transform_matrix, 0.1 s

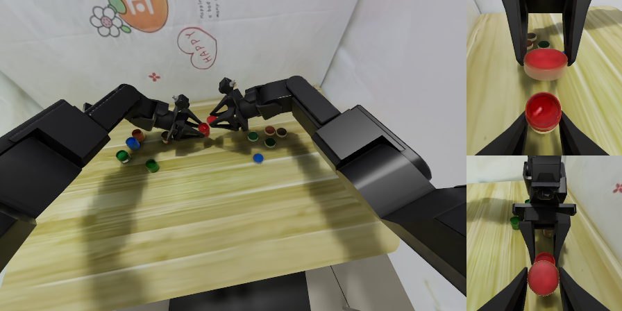R 598 79 132, 0 89 -45, 100 1 1, 34. L 599 123 77, 1 -87 -50, -100 -1 0, 33. Base. Camera 219 24 590, 49 0 -87, 0 -100 0
right matrix: -0.010 1.000 -0.005 0.598 0.450 0.009 0.893 0.079 0.893 0.007 -0.450 0.132; gripper: 0.034
left matrix: 0.005 -1.000 0.009 0.599 -0.499 -0.010 -0.867 0.123 0.867 0.000 -0.499 0.077; gripper: 0.033
base: 0.000 0.000 0.000

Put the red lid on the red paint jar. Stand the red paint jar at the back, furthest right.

right matrix: -0.011 1.000 0.005 0.600 0.443 0.001 0.896 0.081 0.896 0.012 -0.443 0.131; gripper: 0.024
left gripper: 0.022
